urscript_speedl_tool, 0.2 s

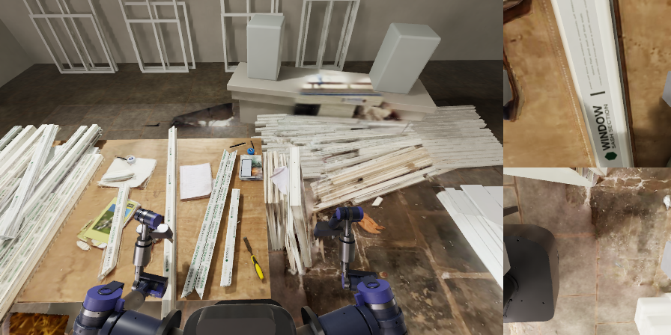R 419 1178 475, 4 100 4, 100 -5 2, 90. L -499 1176 454, 1 100 0, 100 -1 1, 90. Camera 1301, 0 76 65, 100 0 0

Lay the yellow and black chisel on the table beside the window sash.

speedl(in_tool([-0.010, -0.302, 0.078, -0.08, 0.15, -0.28]), a=5) # right
rq_move(1) # right
speedl(in_tool([0.000, 0.000, 0.000, 0.00, 0.00, 0.00]), a=5) # left
rq_move(1) # left
